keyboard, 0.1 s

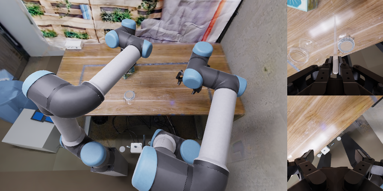R 236 737 464, -1 100 -2, 74 -1 -67, 85. L -121 774 626, -15 95 -28, 89 0 -45, 12. Camera 1036, -1 87 49, 100 1 0

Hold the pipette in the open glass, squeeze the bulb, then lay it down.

L> a27 r4 s1 k4 j2
